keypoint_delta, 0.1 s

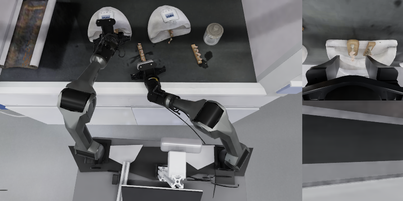R -35 836 465, -25 36 90, -96 -1 -27, 18. L -182 778 573, -8 70 71, -99 0 -11, 55. Camera 852, 0 95 31, 100 0 0

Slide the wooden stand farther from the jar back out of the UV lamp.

R500500500488500497511500503 L500500500496500500505500501
